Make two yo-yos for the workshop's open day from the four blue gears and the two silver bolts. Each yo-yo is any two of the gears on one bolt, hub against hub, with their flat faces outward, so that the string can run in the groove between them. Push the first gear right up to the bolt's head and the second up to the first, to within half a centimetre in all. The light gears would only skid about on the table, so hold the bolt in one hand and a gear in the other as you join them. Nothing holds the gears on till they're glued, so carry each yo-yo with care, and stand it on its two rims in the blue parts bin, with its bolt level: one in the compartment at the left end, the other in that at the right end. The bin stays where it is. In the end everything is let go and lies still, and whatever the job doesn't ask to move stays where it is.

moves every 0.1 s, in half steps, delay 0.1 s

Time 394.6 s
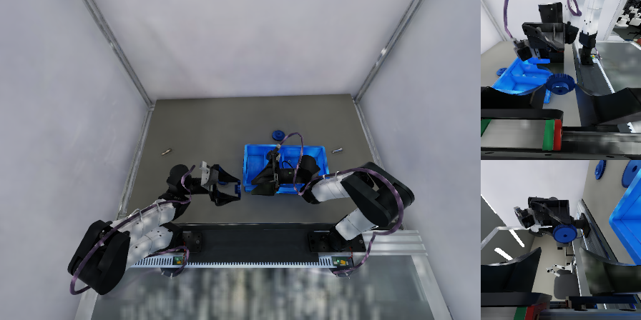C561 R502669318400501500501600500085 L494669319600503502502497400061

L515474505506500495490
L510472505507500493490
L510472502507502493490
L510472502507502493490
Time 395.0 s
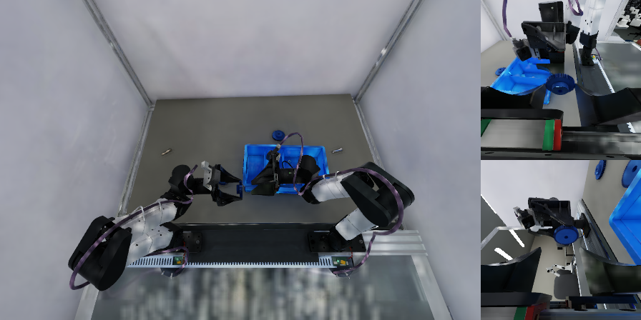C561 R502669318400501500501600500085 L495670320600503503503497400061

L508472500506502495490
L507476502506502495490
L506480503504500496490
L504480504504500496490
